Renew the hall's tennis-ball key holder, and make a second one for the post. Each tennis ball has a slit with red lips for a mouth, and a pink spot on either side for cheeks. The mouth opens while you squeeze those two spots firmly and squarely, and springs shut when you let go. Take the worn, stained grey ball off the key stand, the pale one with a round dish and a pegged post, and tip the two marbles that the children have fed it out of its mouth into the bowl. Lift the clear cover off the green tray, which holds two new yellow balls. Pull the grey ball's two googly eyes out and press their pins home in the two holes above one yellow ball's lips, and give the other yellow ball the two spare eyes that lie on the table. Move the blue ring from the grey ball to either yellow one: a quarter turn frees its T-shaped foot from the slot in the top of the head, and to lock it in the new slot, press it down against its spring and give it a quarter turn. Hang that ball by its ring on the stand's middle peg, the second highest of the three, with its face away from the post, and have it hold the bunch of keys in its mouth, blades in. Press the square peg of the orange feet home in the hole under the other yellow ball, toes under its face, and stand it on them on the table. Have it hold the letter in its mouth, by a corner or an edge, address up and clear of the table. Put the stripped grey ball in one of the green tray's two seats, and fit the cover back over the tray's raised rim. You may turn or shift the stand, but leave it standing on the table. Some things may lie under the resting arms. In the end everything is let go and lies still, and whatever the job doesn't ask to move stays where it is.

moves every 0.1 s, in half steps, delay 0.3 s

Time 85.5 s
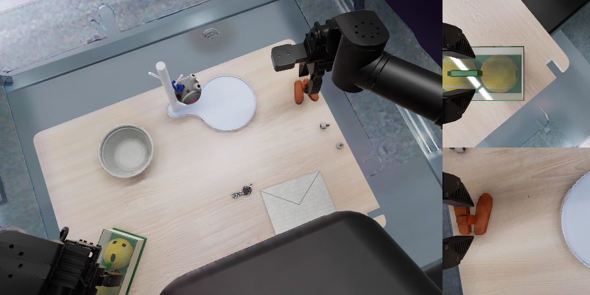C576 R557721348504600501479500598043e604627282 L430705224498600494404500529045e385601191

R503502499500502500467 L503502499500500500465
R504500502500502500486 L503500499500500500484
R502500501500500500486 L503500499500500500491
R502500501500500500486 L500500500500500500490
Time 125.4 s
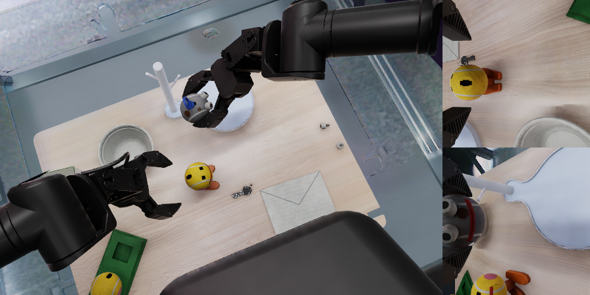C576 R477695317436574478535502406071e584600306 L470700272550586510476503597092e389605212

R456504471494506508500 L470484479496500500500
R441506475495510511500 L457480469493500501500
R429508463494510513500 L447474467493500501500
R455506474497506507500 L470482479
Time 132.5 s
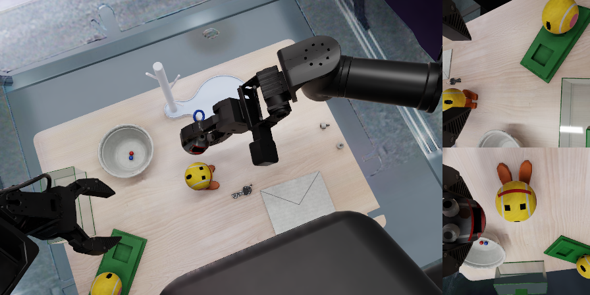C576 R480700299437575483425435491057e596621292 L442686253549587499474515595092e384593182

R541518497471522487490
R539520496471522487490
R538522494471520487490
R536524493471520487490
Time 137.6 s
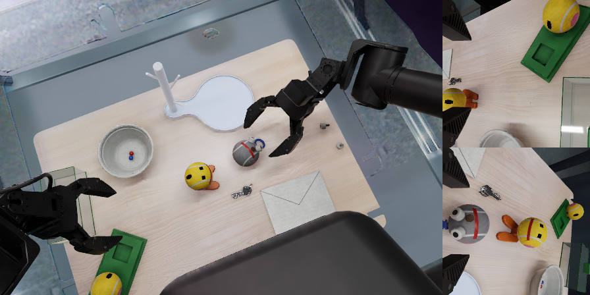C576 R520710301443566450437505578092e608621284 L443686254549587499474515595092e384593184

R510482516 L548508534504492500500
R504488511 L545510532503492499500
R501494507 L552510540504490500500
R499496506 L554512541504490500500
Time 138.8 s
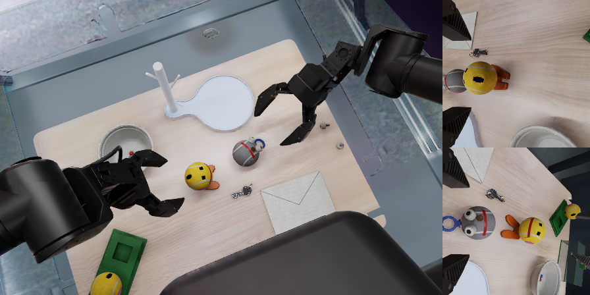C576 R525705306443566451437505578092e611617284 L472694275548586516456508589092e390605215

L555530530503488499500
L557530529504490500500
L558532527504490500500
L558534523503490499500
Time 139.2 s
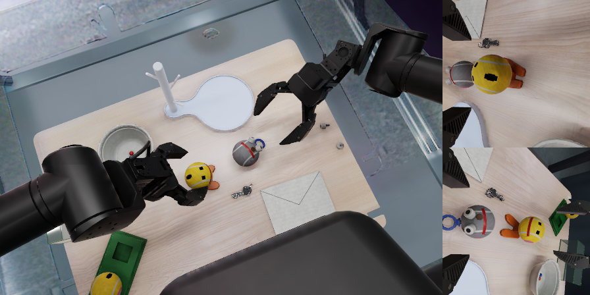C576 R524704306443566451438504578092e611617284 L484699282547585523449506586092e398614223

L553532523503490499500
L545528521503490499500
L539522516503492499500
L531518514503494499500
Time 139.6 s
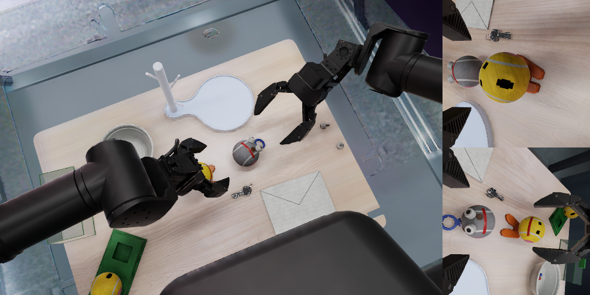C576 R524704306443566451438504578092e611617284 L495706287545584529443503582092e407622230

L520512509
L514510509501496498500
L514508509
L515508507502496501500
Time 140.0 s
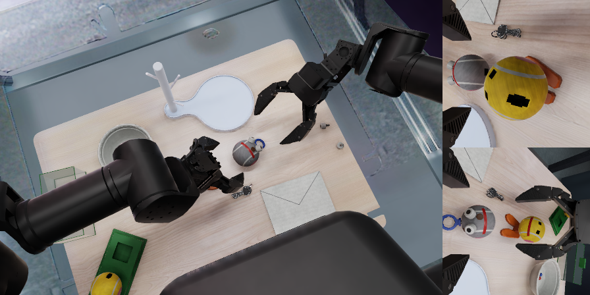C576 R525704307443566451438504578092e611617284 L503710290544583533439501579092e413628233

L512506508
L514506504
L511506505500498500500
L510508507503496499500
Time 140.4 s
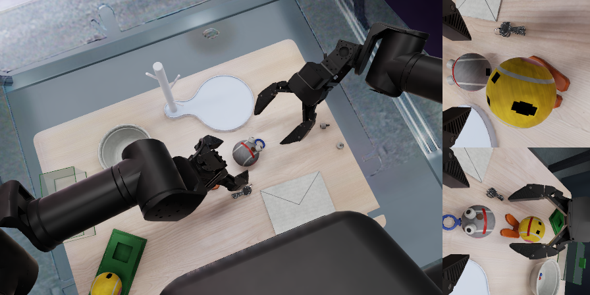C576 R525704307443566451438504578092e611617284 L505712292544583535437500578092e416630234

L507506503
hold
hold
hold
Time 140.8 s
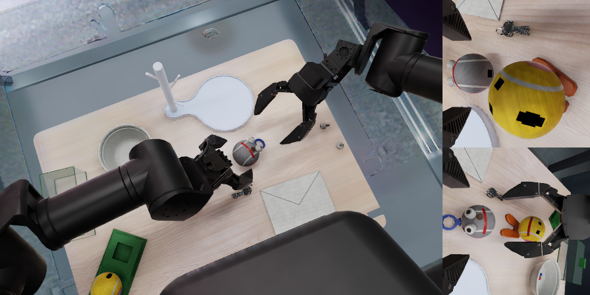C576 R525704307443566451438504578092e611617284 L508713293543583536436500577092e418631234

hold
L511516510498502499500
L522532519
L514526513
L510524507
L513526510
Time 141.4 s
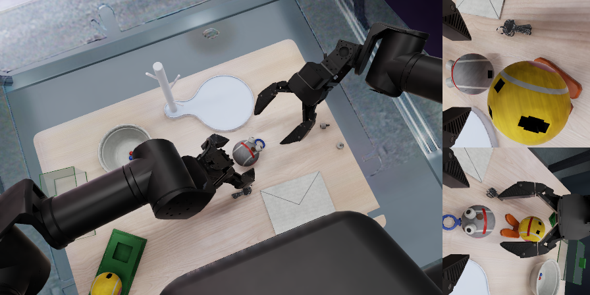C576 R525704307443566451438504578092e611617284 L509715295544582536436500577092e420632235

L515526507
L509522504
L505514503499502502500
L505512503
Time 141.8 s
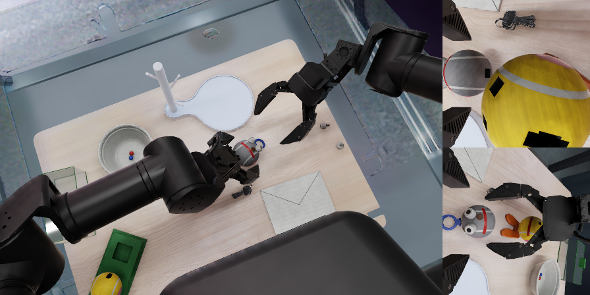C576 R525704307443566451438504578092e611617284 L513720297544582536437500577092e424633237

L505512504
L505514504
L505514503
L506514501
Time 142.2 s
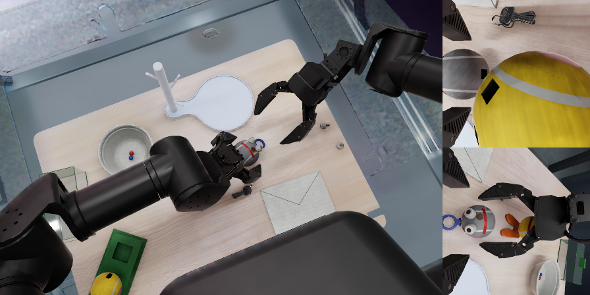C576 R525704307443566451438504578092e611617284 L514723298544583535437500578092e427634238

L504510502
L501506498498500499475
L501502498498500499475
L499502497500500500480
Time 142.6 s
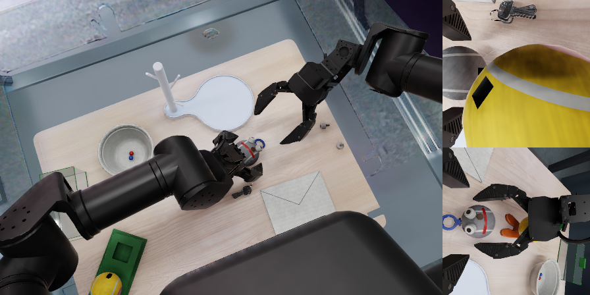C576 R525704307443566451438504578092e611617284 L515725299544583535437500578092e429635238

L498500499500500500492
hold
hold
hold
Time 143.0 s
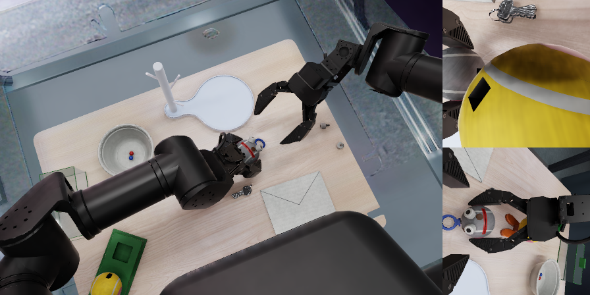C576 R525704307443566451438504578092e611617284 L515725299544583535437501578071e429635238

L498502499500500500507
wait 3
L498480499
R498500499 L498458499
R493492497495508497460 L497452507507496499490
R488484497489514495460 L490460511513492500490
R484474492485518491460 L483468503517486501490
R478468490481524489466 L482464505520482500472
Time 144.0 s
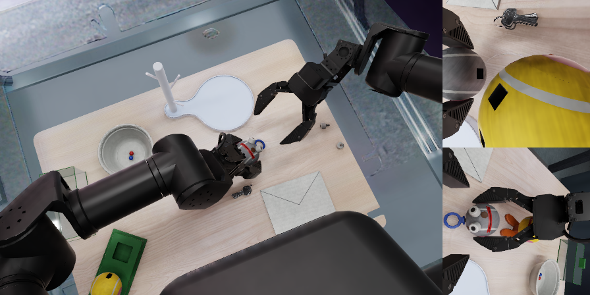C576 R524704306443566451439505579090e612616284 L515721299543583535437500577071e427634238

R474464490480526491479 L481464502522482499473
R476464489480526491489 L479464503522482499476
R476462491483526490500 L477464502524480500483
R475460493485528491500 L475458506526478501485
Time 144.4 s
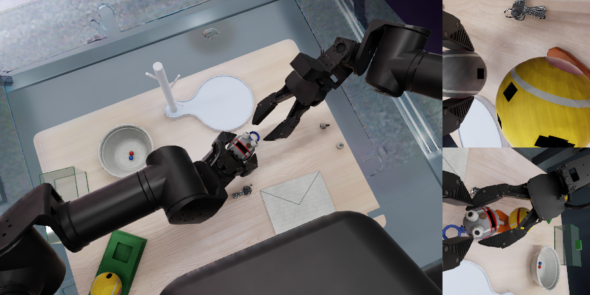C576 R520699305439564452452519586042e615613284 L510714301537578551429489569061e423636233

R476460495490528493500 L477460502526478501485
R479462497494528495500 L473458505529478500485
R484464497495526496500 L475464502526480501490
R486466498497524496500 L477468498523482502490
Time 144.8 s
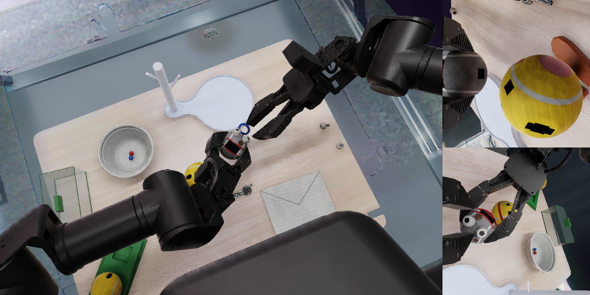C576 R515691304434562458473533591035e619607283 L504707302527567569420476554056e420640225

R488474497499520497500 L483472499520484500490
R493480497499516497500 L483478499515486500490
R498492495498508499500 L492490498507494499490
hold
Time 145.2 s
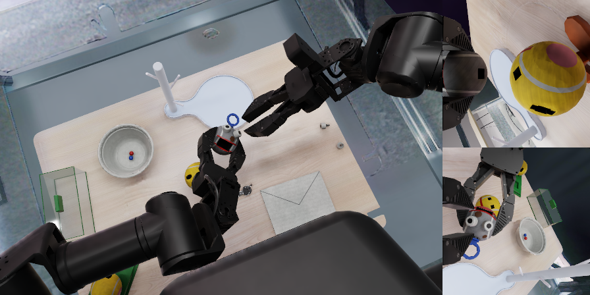C576 R511684304428563469492536593035e622602281 L498699304514552584413466536056e419643219

hold
hold
hold
hold
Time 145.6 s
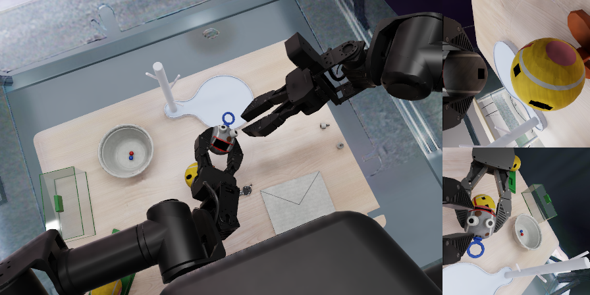C576 R510682304427563473497536593035e624600281 L496697303511548587412464531056e419644217

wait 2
R490510498502502496500
R483516494504502497500
R477514487504500500500
R482514492
R488508492501498498500
R489506495
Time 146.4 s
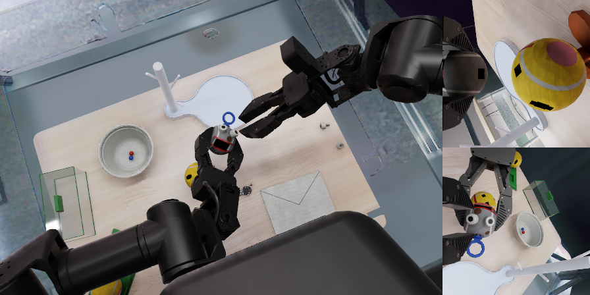C576 R509684304428565475499535594035e623602281 L497697303511548587412464531056e419644217

R488506497
R486508496
R489512495
R489510495
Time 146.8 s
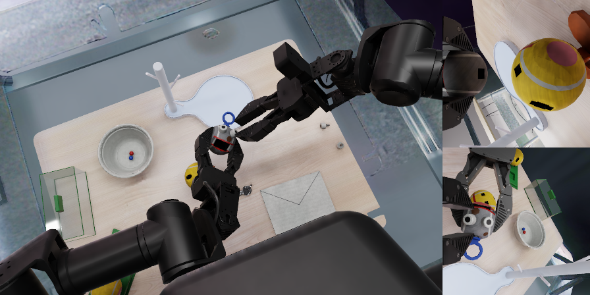C576 R506686302428565475498534594035e622604282 L497697303511548587412464531056e419644217

R493506497500500500465
R498504499500500500465
R500502500500502500475
R500502500501502498484
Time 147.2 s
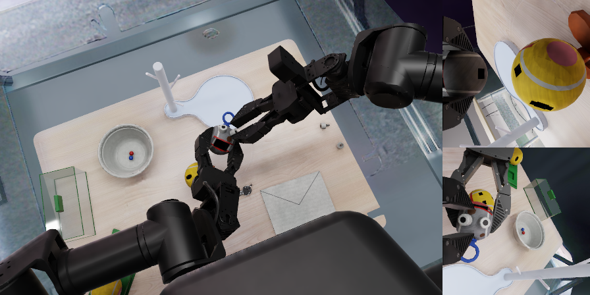C576 R504687302428565475498534594031e621605282 L497697303511548587412464531056e419644217

R502502501501500498484
R502502501501500498484
hold
hold
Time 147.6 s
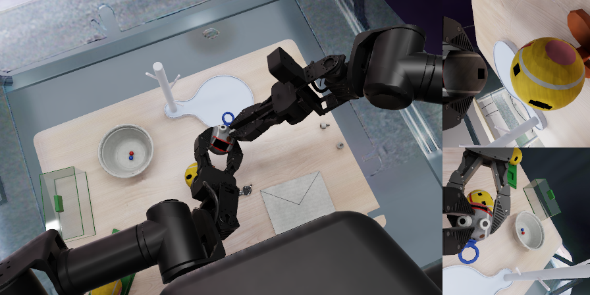C576 R504687301428565476498534594017e620605282 L496697303511548587412464531056e419644217

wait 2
R513492506
R522480510
R524478511501498498490 L491500500
R516482508502494496490 L479504501
R492496494503486493490 L461502504
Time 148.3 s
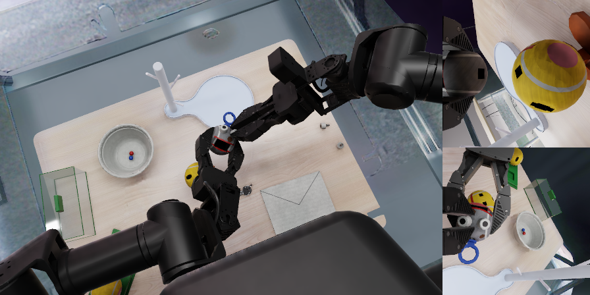C576 R505686301429566475499534594017e621605282 L497696303512548587412465531056e419644217

R472506485503480488490 L446500503
R452510475502476486490 L429500506
R450514475503474484490 L427500506
R459508479502480490490 L445498505
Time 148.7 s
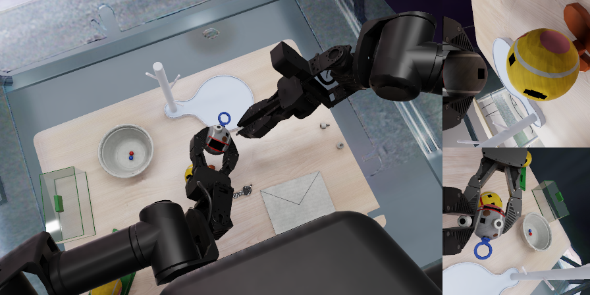C576 R508686301434570472495533594017e620604283 L492697303511548587412465531056e416642215

R458510476503478488490 L447498504
R460518473504476482490 L447498504
R459506474503480488490 L449502505
R467506480504484491490 L467500505
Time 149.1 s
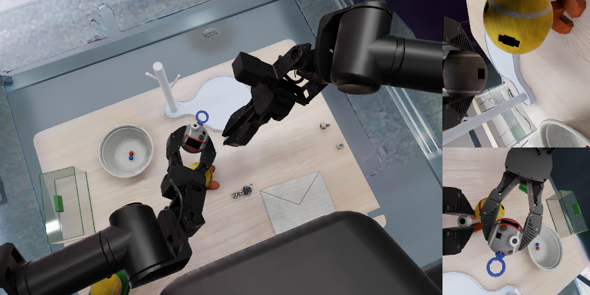C576 R501689297448577464484532593017e608610291 L480697304511548587412465531056e408637210

R474510481503484488490 L471500502
R472506476502484490490 L471500502
R476504485503488493490 L477500502
R485502489502492496490 L486500502
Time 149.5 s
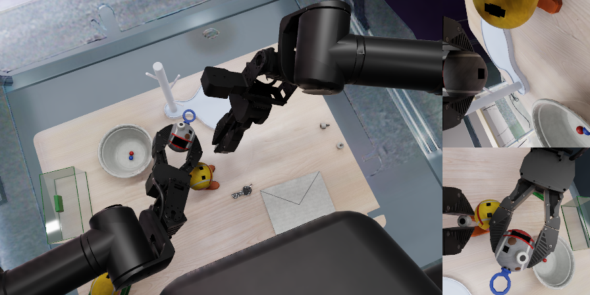C576 R495692293461583461475532592017e596613296 L472697305511548587412465531056e403633207

R489502490500494496490 L486500502
R489504490501494494490 L486500502
R485502489502492496490e472510503 L484500501
R486502487502492496490e474510503 L484500501
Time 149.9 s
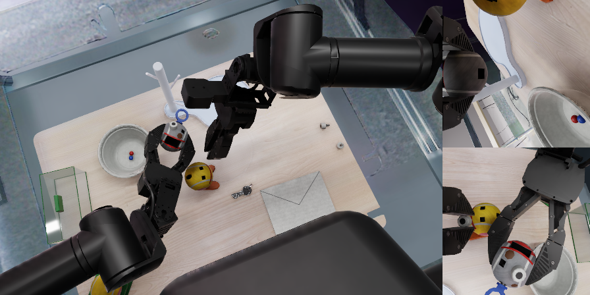C576 R491694290468586460470532590017e588614299 L468697305511548587412465531056e401631206

R487504485500494496490 L484500501
R490502489499494497490 L488500501
R494498495 L495500502
R496498498
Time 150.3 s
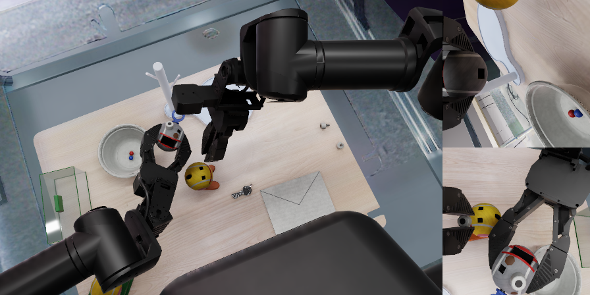C576 R489695289474588460468532589017e583616300 L466697305511548587412465531056e400630205

R496498498
R497498496
R497498496
R497498496
